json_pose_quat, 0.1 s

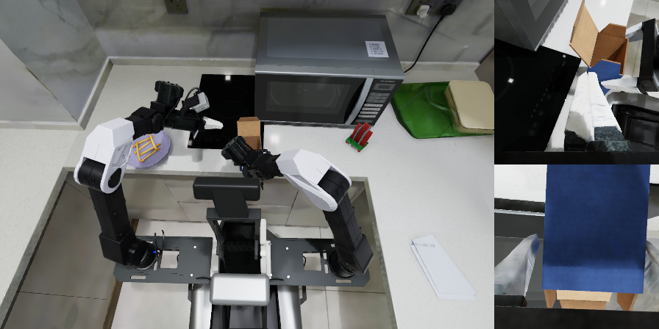R 347 -13 109, 76 6 -65, -8 100 0, 100. L 372 92 219, 24 -83 -50, -96 -28 1, 0. Camera -147 -36 888, 49 3 -87, 4 -100 -2
{"right": {"position": [0.347, -0.013, 0.109], "rotation": [0.418, -0.037, 0.908, 0.017], "gripper": 0.100}, "left": {"position": [0.372, 0.092, 0.219], "rotation": [0.300, 0.695, -0.519, 0.397], "gripper": 0.000}}

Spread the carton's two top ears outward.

{"right": {"position": [0.323, -0.015, 0.119], "rotation": [0.417, -0.036, 0.908, 0.019], "gripper": 0.099}}
